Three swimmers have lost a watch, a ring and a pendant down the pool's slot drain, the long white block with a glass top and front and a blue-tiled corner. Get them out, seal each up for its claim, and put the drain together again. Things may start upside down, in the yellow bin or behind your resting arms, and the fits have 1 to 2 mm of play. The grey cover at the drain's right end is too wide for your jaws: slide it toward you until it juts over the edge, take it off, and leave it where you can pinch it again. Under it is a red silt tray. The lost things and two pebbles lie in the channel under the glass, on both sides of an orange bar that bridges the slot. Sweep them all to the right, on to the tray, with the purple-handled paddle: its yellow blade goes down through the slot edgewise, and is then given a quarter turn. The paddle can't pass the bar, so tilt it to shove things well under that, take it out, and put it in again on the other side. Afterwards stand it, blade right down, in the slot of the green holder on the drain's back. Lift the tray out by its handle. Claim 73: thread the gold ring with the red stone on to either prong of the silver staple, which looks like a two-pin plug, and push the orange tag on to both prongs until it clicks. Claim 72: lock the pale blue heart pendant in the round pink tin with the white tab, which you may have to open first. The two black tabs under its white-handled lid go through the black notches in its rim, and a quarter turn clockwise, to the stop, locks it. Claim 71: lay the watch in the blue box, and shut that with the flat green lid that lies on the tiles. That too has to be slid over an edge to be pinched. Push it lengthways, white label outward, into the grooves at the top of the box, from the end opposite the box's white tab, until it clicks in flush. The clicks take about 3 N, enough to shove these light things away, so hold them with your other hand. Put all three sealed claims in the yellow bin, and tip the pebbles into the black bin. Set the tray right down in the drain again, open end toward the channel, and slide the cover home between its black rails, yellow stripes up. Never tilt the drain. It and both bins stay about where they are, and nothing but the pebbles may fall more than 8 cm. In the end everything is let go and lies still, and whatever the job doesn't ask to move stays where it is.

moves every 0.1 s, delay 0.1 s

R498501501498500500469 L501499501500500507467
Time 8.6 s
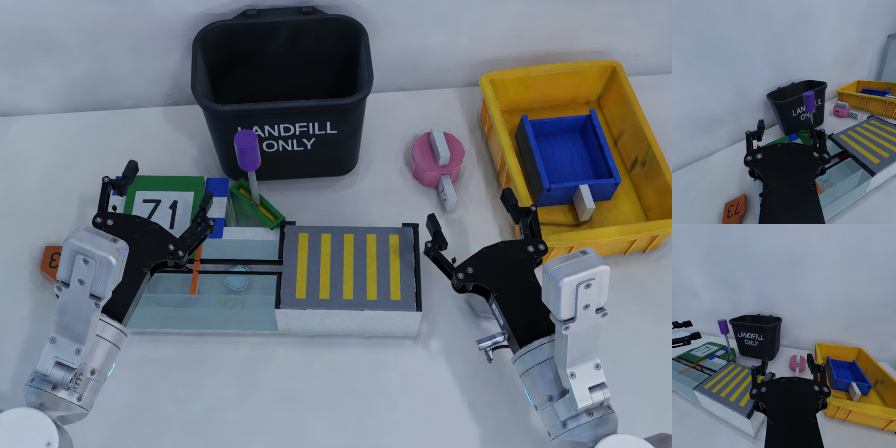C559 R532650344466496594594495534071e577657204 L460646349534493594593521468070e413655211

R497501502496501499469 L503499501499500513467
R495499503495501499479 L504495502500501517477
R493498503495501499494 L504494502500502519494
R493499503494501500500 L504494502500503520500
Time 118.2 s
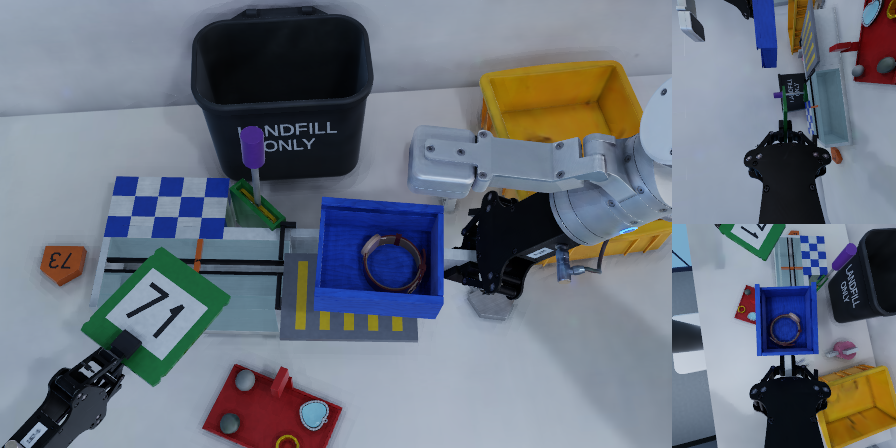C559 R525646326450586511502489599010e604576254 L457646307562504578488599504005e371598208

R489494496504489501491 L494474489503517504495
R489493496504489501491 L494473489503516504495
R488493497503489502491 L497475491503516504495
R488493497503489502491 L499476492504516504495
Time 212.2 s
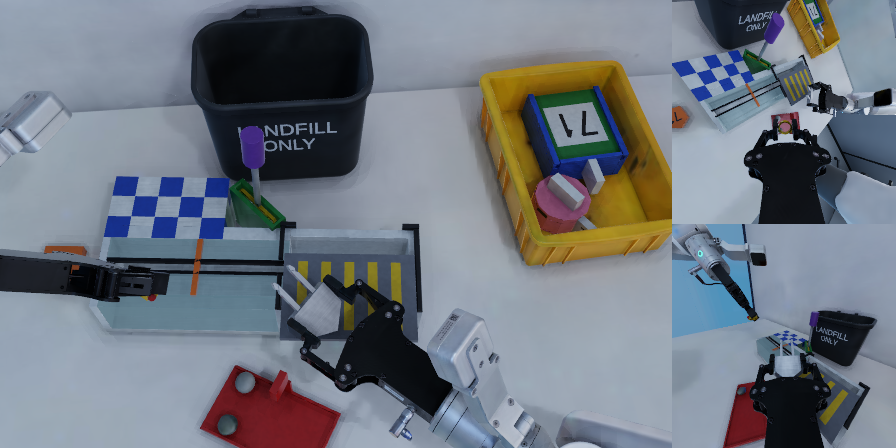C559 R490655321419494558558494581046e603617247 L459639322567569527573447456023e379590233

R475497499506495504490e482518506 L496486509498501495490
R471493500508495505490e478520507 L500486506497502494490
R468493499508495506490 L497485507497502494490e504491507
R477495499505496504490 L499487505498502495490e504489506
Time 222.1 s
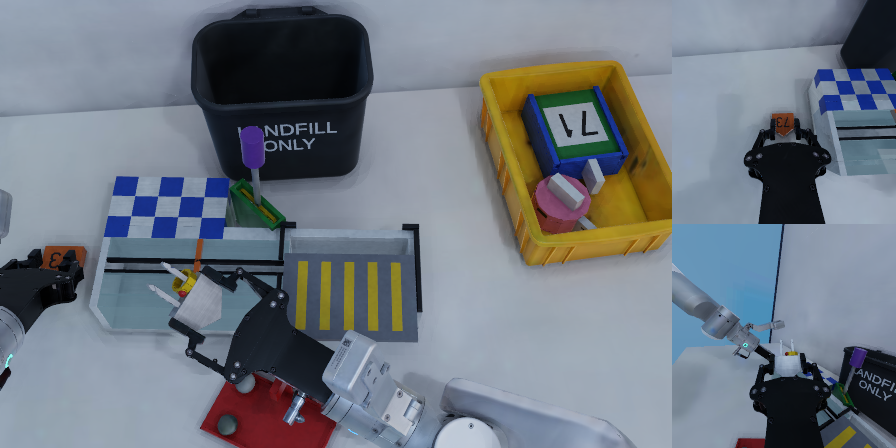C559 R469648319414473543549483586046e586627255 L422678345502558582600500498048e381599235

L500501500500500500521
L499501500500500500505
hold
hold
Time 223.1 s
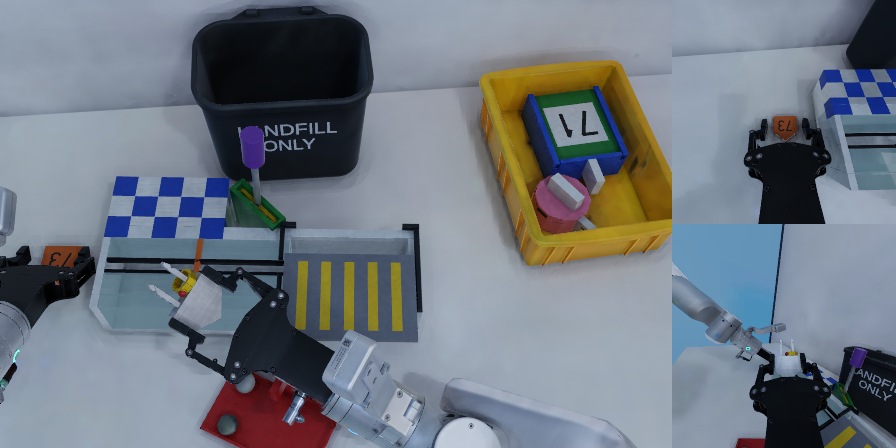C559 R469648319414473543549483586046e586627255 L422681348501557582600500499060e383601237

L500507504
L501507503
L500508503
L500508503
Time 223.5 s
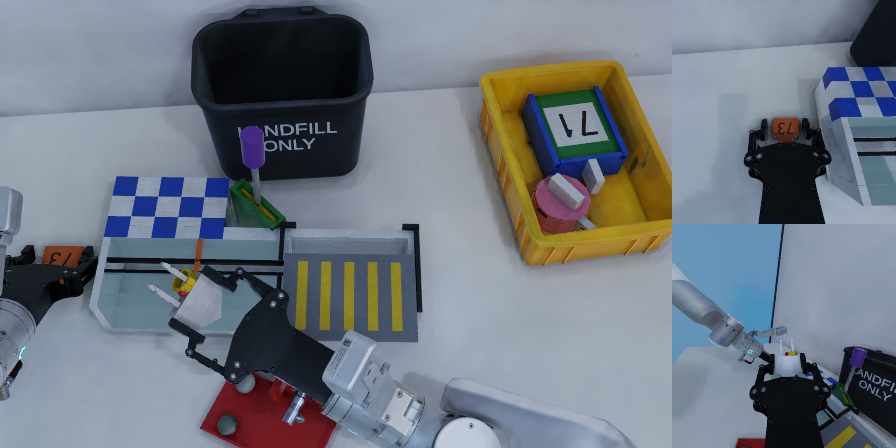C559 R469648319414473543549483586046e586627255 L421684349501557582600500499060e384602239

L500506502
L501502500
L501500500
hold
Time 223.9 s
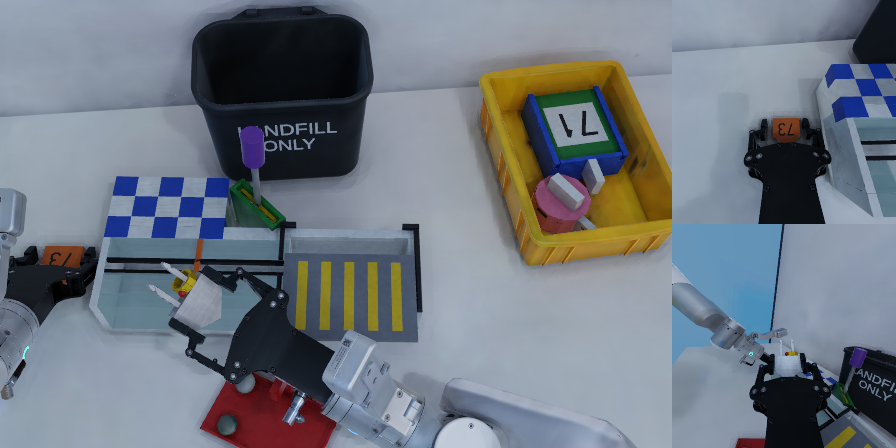C559 R469648319414473543549483586046e586627255 L421685350501557582600500499060e385603240

hold
L500500500500500501460
L500500500500500501460
L501500500500500500460
L501500500500500500460
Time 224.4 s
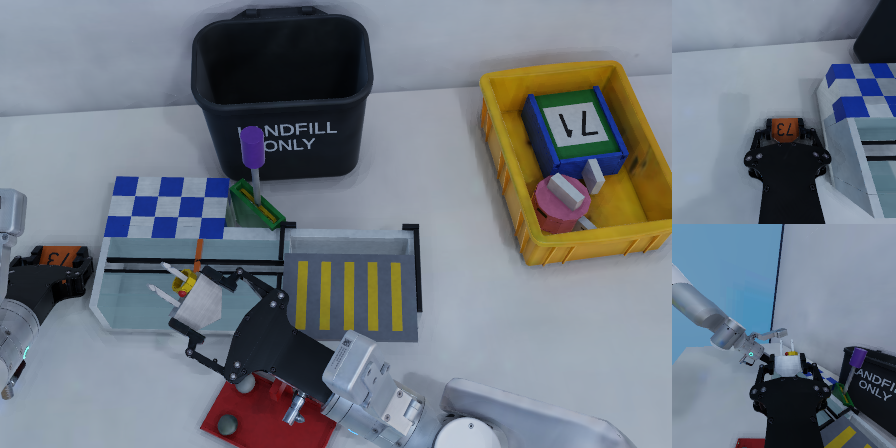C559 R469648319414473543549483586046e586627255 L421685350500557582600501499044e385603240

L501500500500500500460
L501500500500500500460
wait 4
R502500500499498498490 L500487493500501500490
R505500499498495496490 L501474486500503500490
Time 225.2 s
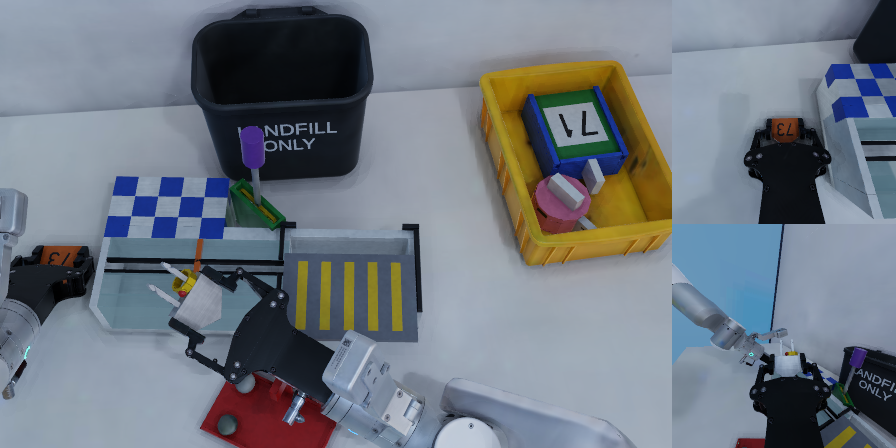C559 R469648319413475543547483586046e587626255 L422685349501557582600501498044e383602238

R507498500497494494490 L497466483501510501490
R508497500497494493490 L497466482501516502490
R509496499497493493490 L495472480500517502490
R509497500497493493490 L498475481500517502490
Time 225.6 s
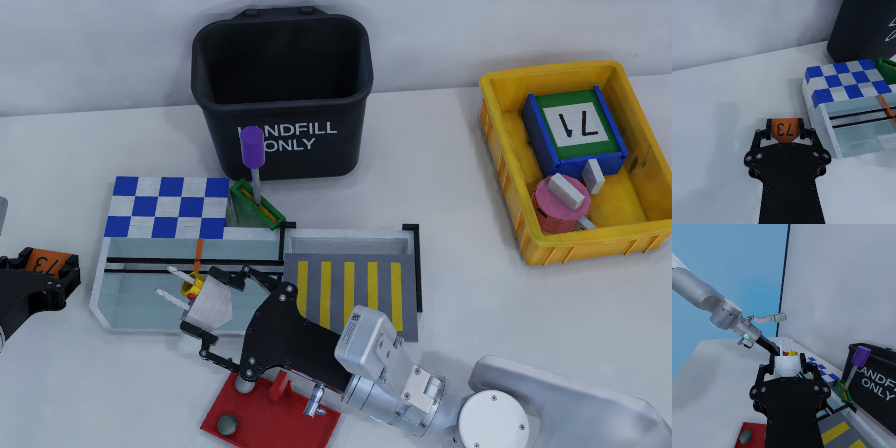C559 R472648319408485535538484591046e591620256 L423673341517557580597503478044e377596228

R509497500497494493490 L501480481500518502490
R508496500497494493490 L505482482499518502490
R508497499497493493490 L509484483498517502490
R509497500497493493490 L514483485499518502490
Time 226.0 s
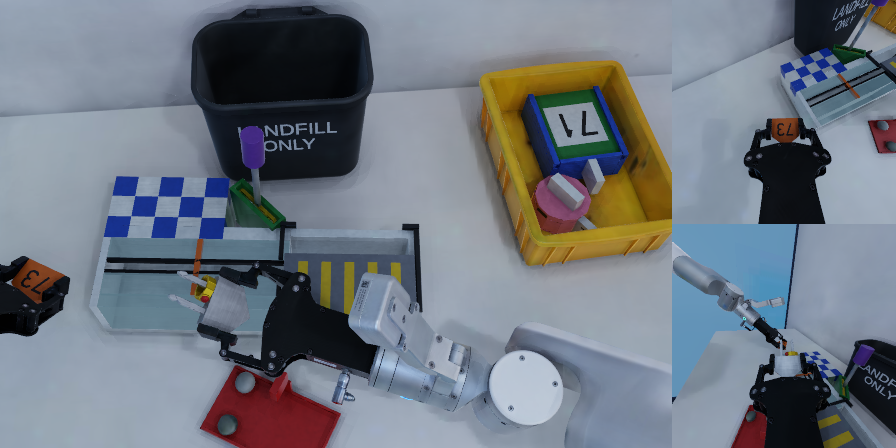C559 R475647318404496527527486595046e595614256 L427667333536560572588504452044e373592220

R509498500497493492490 L519483485499518502490
R508498501498494492490 L522484485498518502490
R508498501498494493490 L526484486498518502490e500500499
R508499501498494493490 L528484487499517502490e501500502
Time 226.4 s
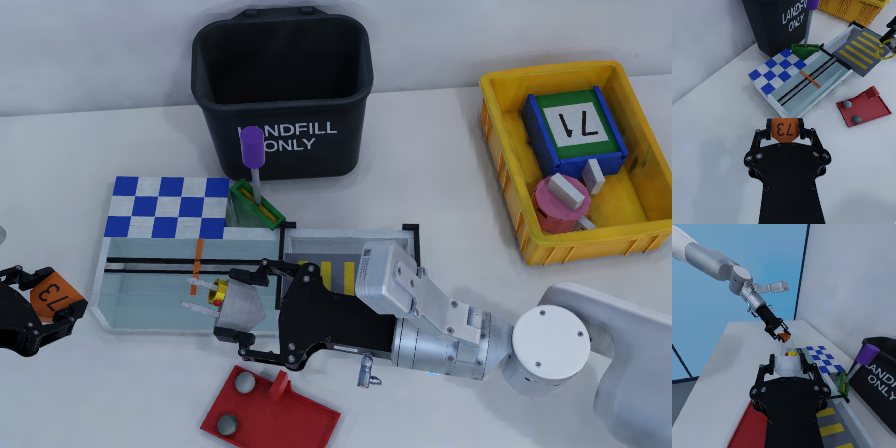C559 R478647317402508517516489598046e597609257 L436661325552563557571505430044e373590218

R506500502499497495490 L519489492500510501490
R505500502499497495490 L520490491499511502490
R506503499498495494490 L526486488498514502490
R505500501499496495490 L522486492499511502490
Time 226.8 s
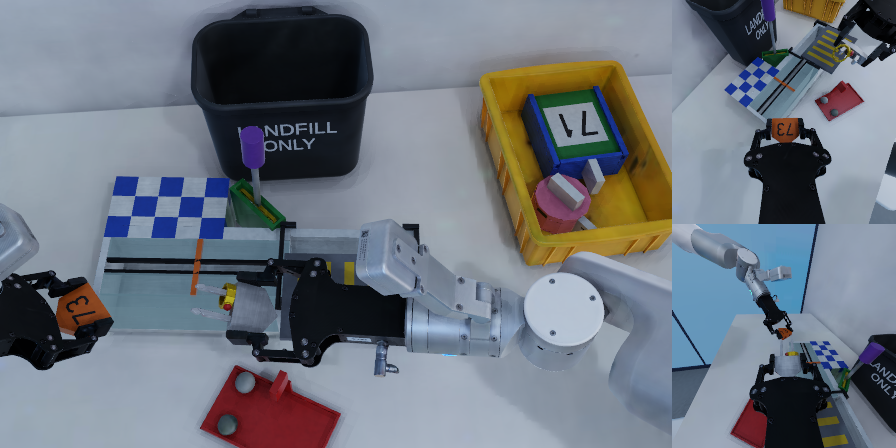C559 R480648317402516510509490599046e598606258 L446657320560566546557505418044e374589221

R505502501499496495490 L523487493500512502490
R506504500499495494490 L528486489499516503490
R505502502500496495490 L522488494500511502490
R505502501500496494490 L520488496500511502490
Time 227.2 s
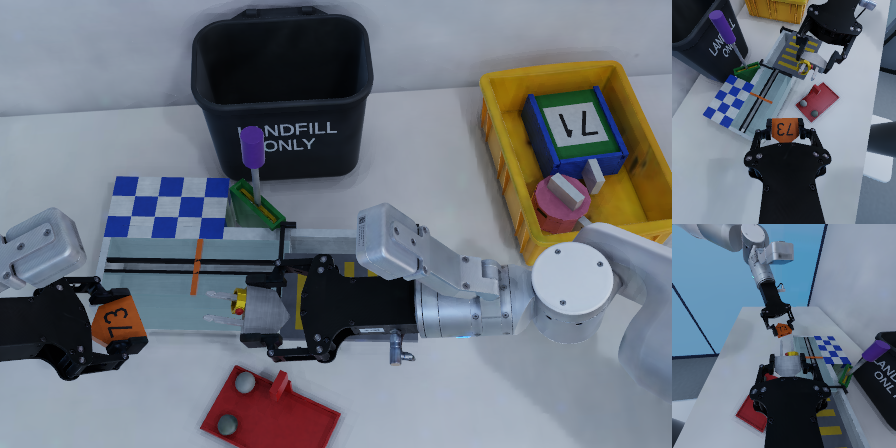C559 R482649317403524503501492600046e597603259 L456653315565569532540505408044e376586226

R506505499499495493490 L522490493499514503490
R504503500499496495490 L519491496500511503490
R504504501500497495490 L515493499500510503490
R505505500500496495490e497500502 L514495499500511503490
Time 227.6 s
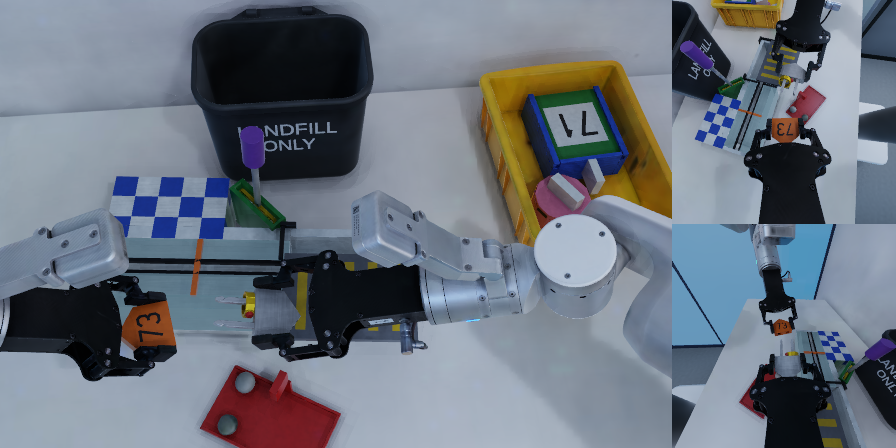C559 R485651316405532497495493600046e596601261 L464651312567572520523505403044e379584232

R505505501499496495490e496500502 L515495500500511502490e509500516
R502503501499498497490 L508497501500506501490e505502510
R501503500 L507499502500503500490
R502502500500498498490 L507500501
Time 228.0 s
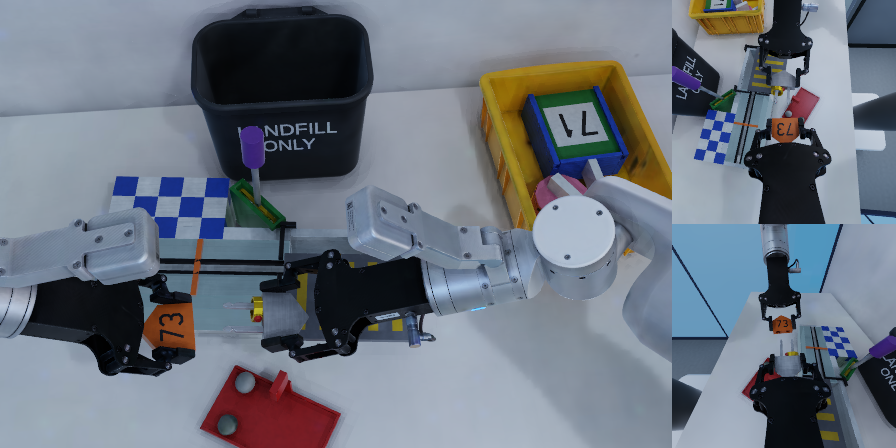C559 R486652317407535495492494600046e595601261 L467650312567573514515505401044e382584236

R502503499500498497490 L508500501500502501490
R502502500500498497490 L507500501
R502502499 L507500501500502500490
R502503500500498498490 L507500502
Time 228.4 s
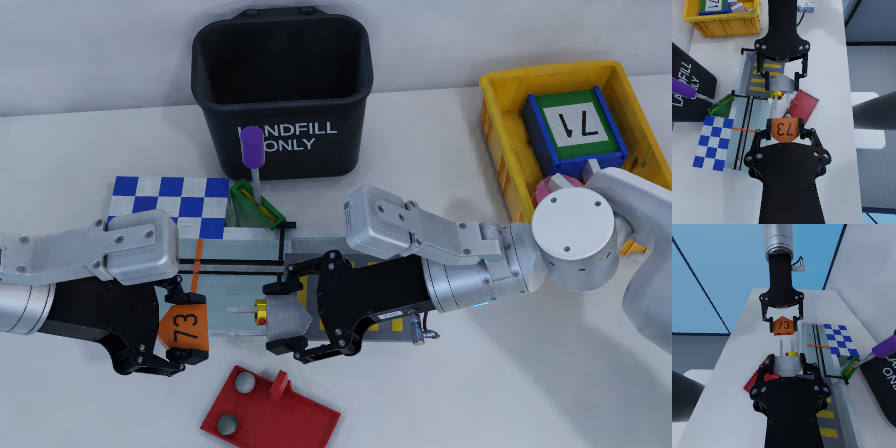C559 R487653316408539492489495599046e594600262 L471650312567573512512505401044e383584238

R501503500 L504500502
L501499501
L499499501
L499499501
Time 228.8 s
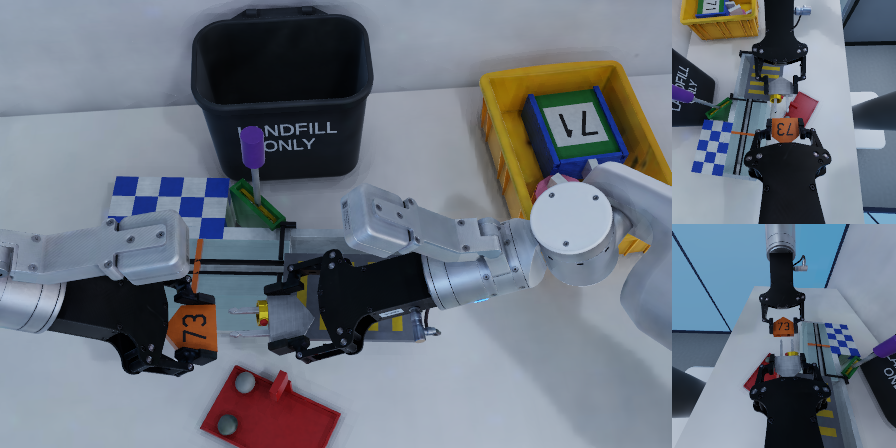C559 R487653316409540491488495599046e594600262 L472650312567573512512505401044e384584240

L499499501
L500499501
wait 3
L501499503501500501490
L503499505
L505499505501500502490
L503499503
L501499501
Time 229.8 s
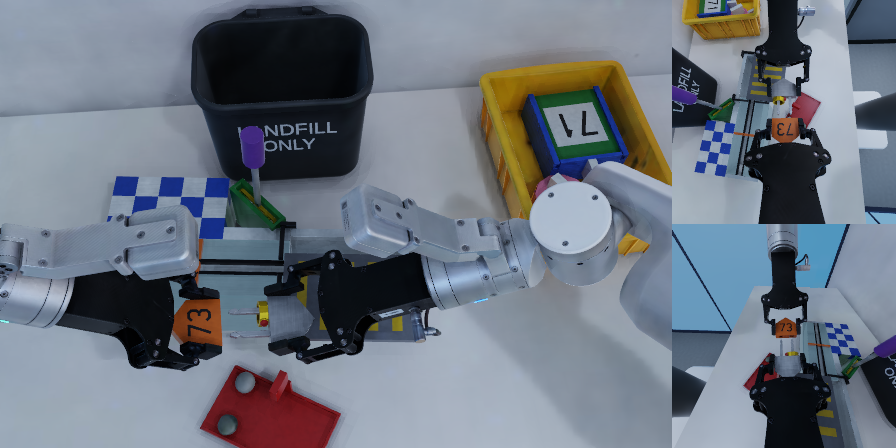C559 R487653316409540491488495599046e594600262 L473651314566574513512506401044e385584240

hold
hold
L504499501
L507500501
L507500500
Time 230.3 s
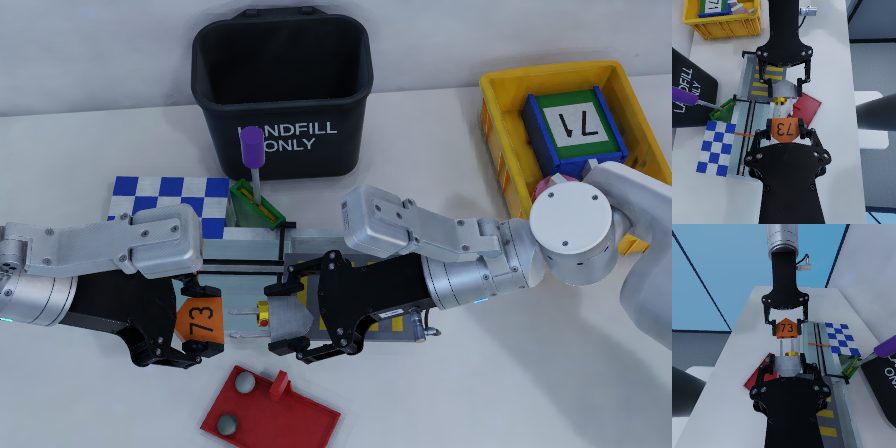C559 R487653316409540491488495599046e594600262 L474650314566574513513507401044e385583241

L507501500
L508502500
L508502500
L505501500
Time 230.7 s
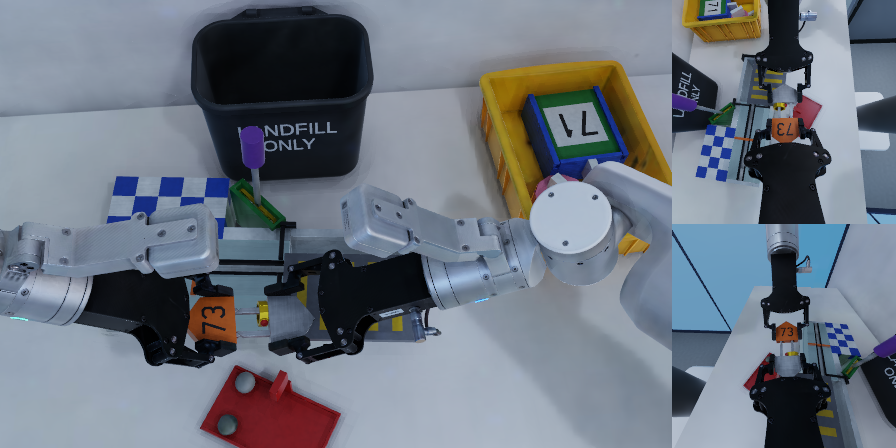C559 R487653317409540491488495599046e594600262 L476651314566574513512507401044e386584242

L502500500
hold
hold
L504501500500500499490
L506501501
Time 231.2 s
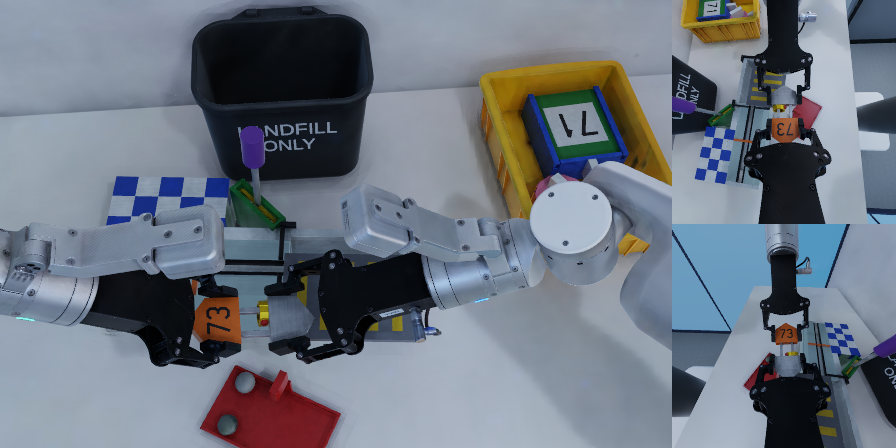C559 R487653317409540491488495599046e594600262 L477651314566574513513506401044e386584243

L506501501
L507501501501501499490
L508502501
L506501501
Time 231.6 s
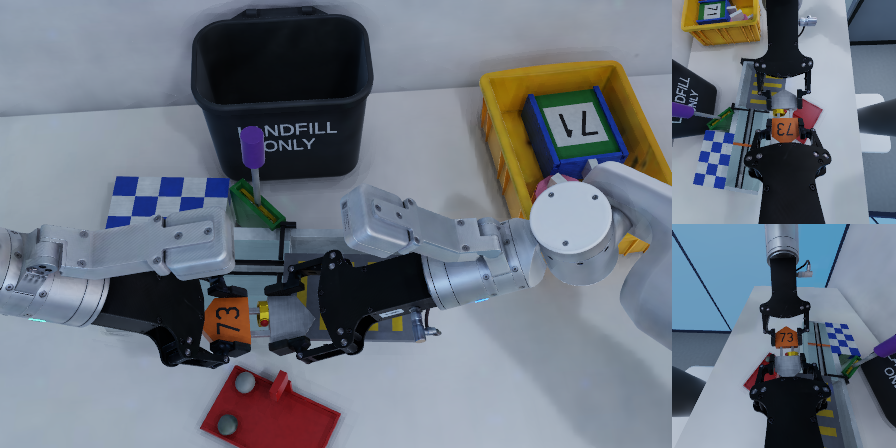C559 R487653317409540491488495599046e594600262 L479652314567573513512507401044e387584244

L505500500
R498498499 L504499500
R498498499 L504499500
R498498499 L503499499
R498498499 L503499499
R498498499 L503499499
R498498499 L503499499
R498498499 L503499499
R498498499 L503499499
R498498499 L503499499
R498498499 L503499499
R498498499 L503499499
R498498499 L503499499
R498498499 L503499499500500499514
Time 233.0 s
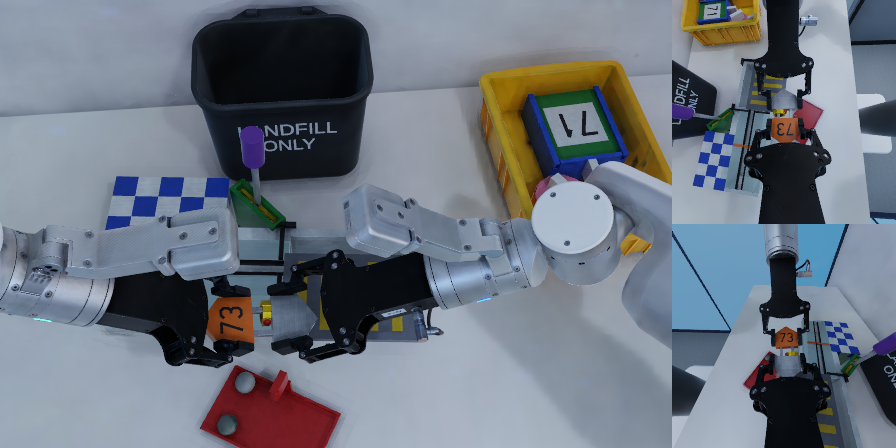C559 R487654317409540491488495599046e594600262 L479652315566573513512507401044e387584244

R498498499 L503499499500500499513
R498498499 L503499499500501499511
R502501501
R502501501
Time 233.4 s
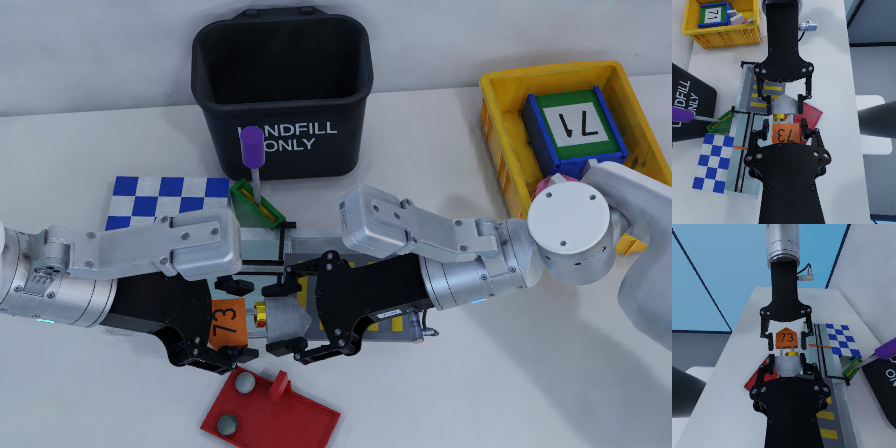C559 R486653316408539491488495599046e595600262 L480652314567573513512507401055e387584244

R502501501
R502501501
R502501502
R502501501
R513507505500506499490 L493496499
R523513510500510498490 L485490497
R531515516499514496490 L481487498500497500500
R532512521499517495490 L482488497500496500500
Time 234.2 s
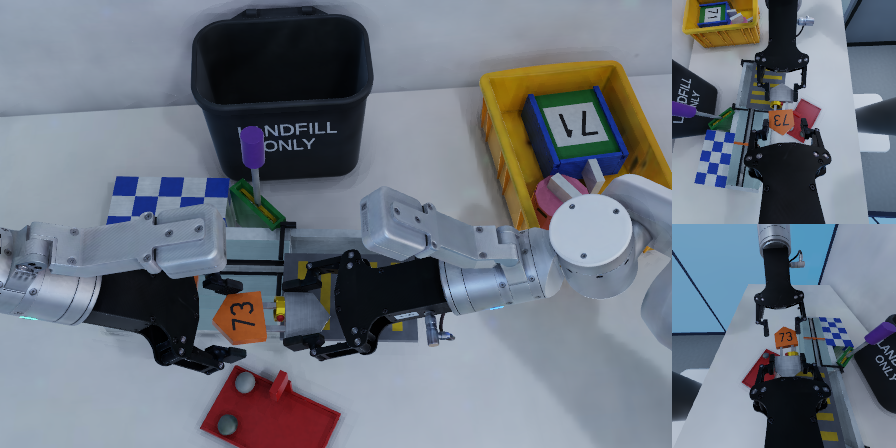C559 R493656320409542502500495600046e598599259 L476649314567573513513507401055e386584242

R523507514500512497490 L488492497500497500500
R521503515500510498490 L493495498500494500500
R525503520499512498490 L497498498499492500500
R529503524499513497490 L498498498500492500500
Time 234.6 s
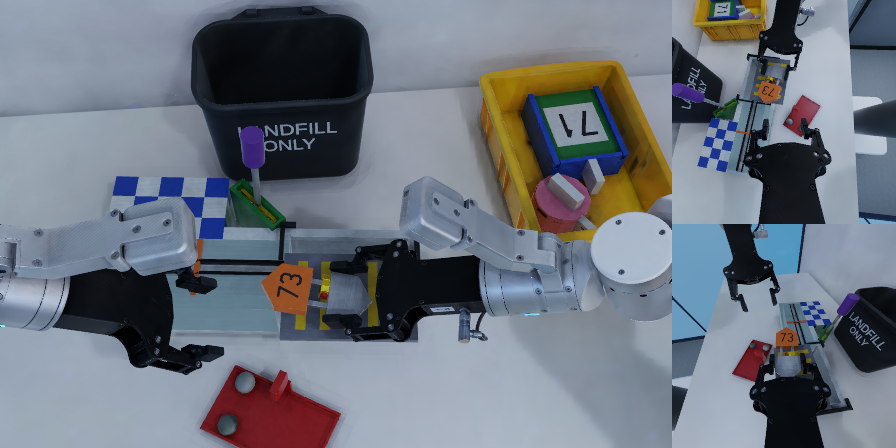C559 R503658327412545517517496598046e604598254 L473647313566573518520506402055e383583238

R528501525499512497490 L499500498500492500500
R528499526500512498490 L500501497500491500500
R530499528500513498490e507503492 L501502497499491500500
R520500518500508498490e505504494 L501502496499495499500
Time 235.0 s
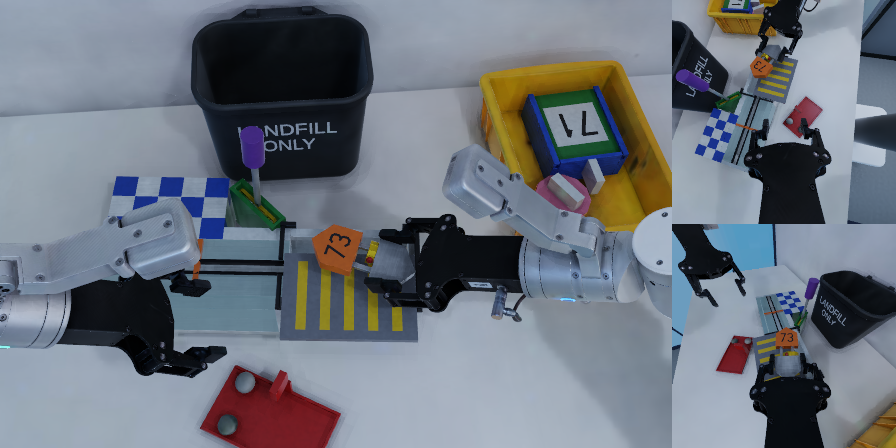C559 R515657338419548532534495594046e607597251 L473648312563573526533505406055e381584235

R519502517499507498490 L502503497500495500500
R524503522498510498490 L503505498500492500500
R530501528499512498490 L505506495499492500500
R520499518500508498490 L503505496499495500500
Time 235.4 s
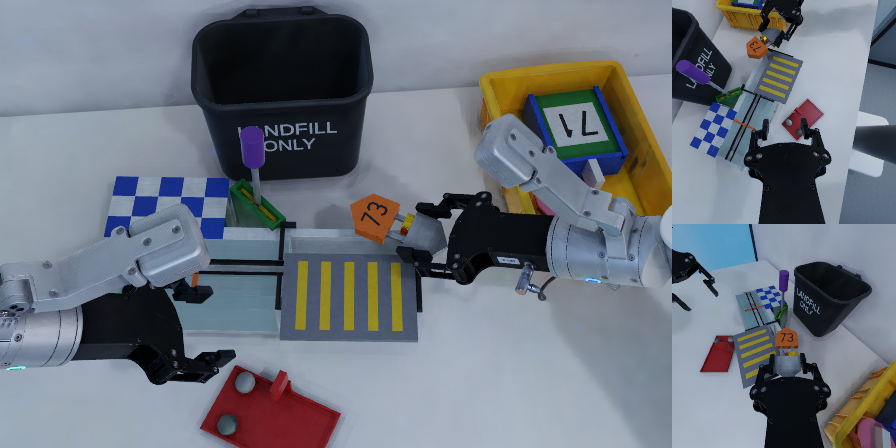C559 R523658345424551540544496590046e608598250 L474650312560573532541505409055e380585234

R520498518500508498490 L504504496499495500500
R524498522499509499490 L504506497499492500500
R531498528499511498490 L506507495499492500500
R521499519500507498490 L504505496499495500500
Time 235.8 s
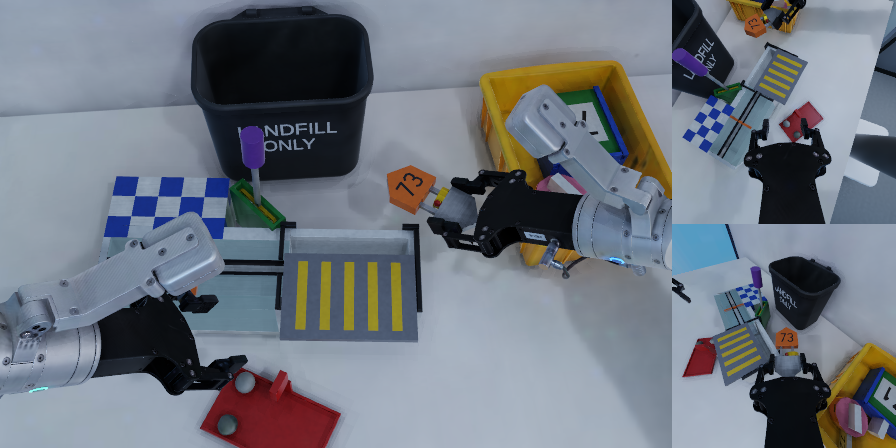C559 R533658353431553549556496583046e608597250 L476652311557574537551504414055e380587234

R519498518500507499490 L504505496500495499500e499509499
R523499522499509499490 L505506496500493500500e500511500
R530498527499511498490 L507509493498492500500
R519498518499507498490 L506505495499496500500
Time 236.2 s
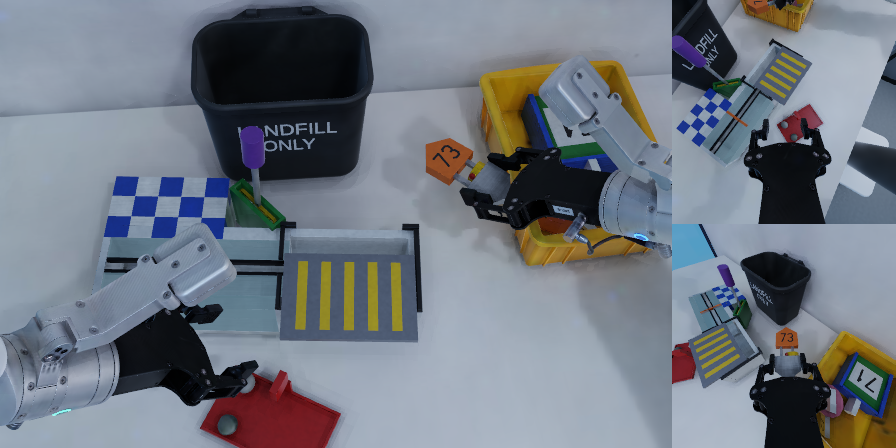C559 R541657360437555555564496577046e607597251 L477654310553573542559504419055e380590234

R519498518499508499490 L506505495500496500500
R523499523499510499490e496506503 L505505497500493500500
R530499527499511498490e495506504 L509507494499492499500
R519501516499507499490 L506504495499495499500
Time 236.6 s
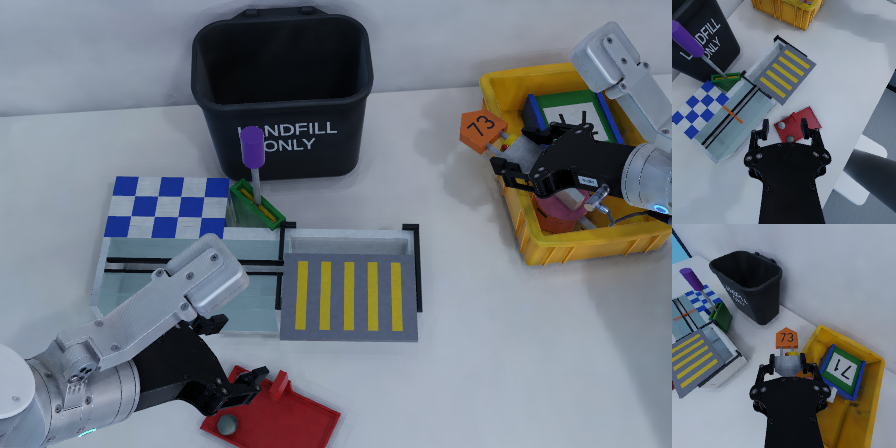C559 R550656368445557561573496569046e606597252 L479656309549573547566503425055e381592235

R519502516498508499490 L506505494499496500500
R524503521498511499490 L505505497500493500500
R530501526498513498490 L509506494499493499500
R519500516499508499490 L506504495499496500500
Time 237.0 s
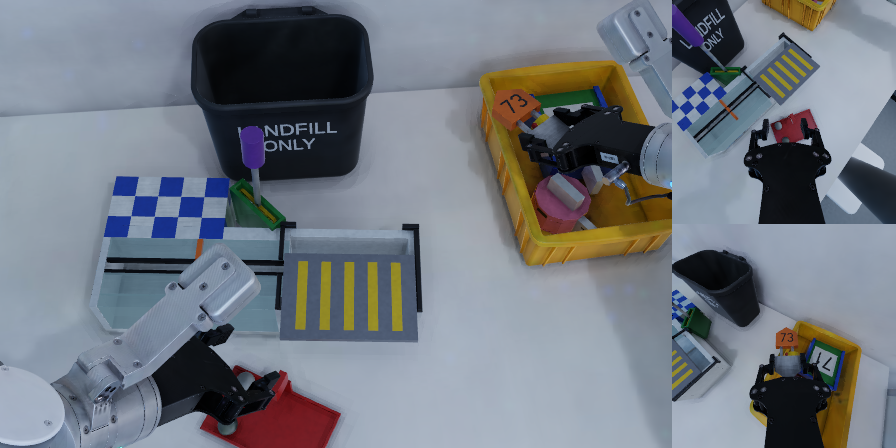C559 R559657376455560566581497558046e604598254 L481658308545574550573502432055e382594237

R518500517499509499490 L506504496500495500500
R525504522498513498490 L506505496500491500500
R523503520498512498490 L507506494499493499500
R518506516498513499490 L508507494499492499500
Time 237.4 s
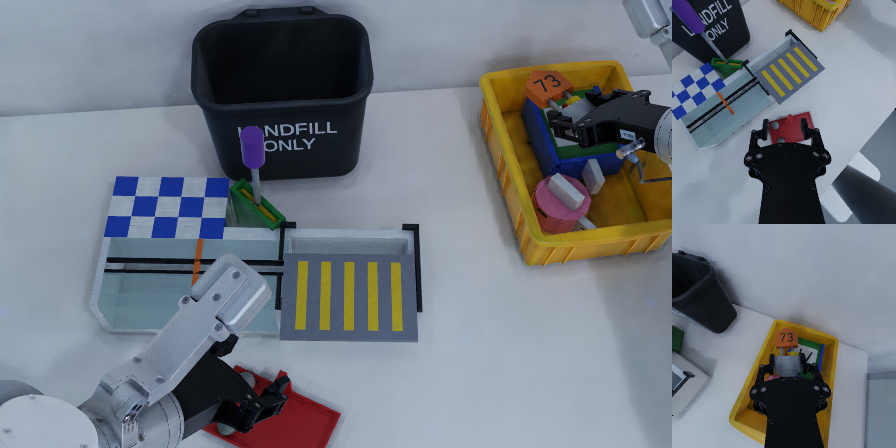C559 R568658383468562572590496543046e600599258 L483661307539574555581501441055e385597241

R517511515497517499490 L506509496499488500500
R510520508497512499490 L509510495499490499500
R502522502498505499490 L507509496499492499500
R503521500499503499490 L504508497499493500500
